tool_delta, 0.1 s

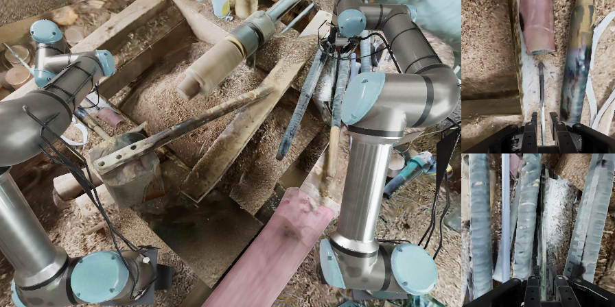R 415 875 834, 17 99 -3, -97 17 19, 18. L -621 872 701, -23 96 13, -64 -5 -76, 21. Camera 968, -2 91 42, 100 2 0

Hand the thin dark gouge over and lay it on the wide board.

R500500500500500500501 L540443445507502530499
